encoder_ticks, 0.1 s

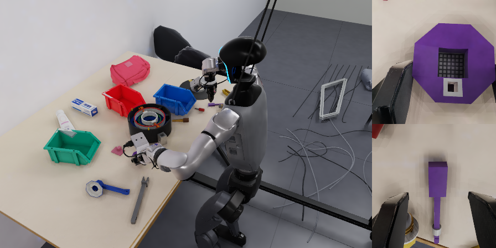R joints -77 -75 69 1 41 84 51, 246 -265 48, -6 -4 -100, 58 -81 -1, 42. L joints -30 75 -36 -7 -70 28 -2, 305 206 20, 64 -33 -70, -45 -89 1, 52. Camera -285 827 881, 40 -66 -64, -85 -52 0
1170,1194,2837,2062,2510,3002,2623,42,1712,2901,1636,1973,1253,2363,2020,52

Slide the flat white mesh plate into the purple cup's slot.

1170,1194,2837,2062,2509,3002,2623,42,1712,2902,1636,1973,1254,2363,2020,17
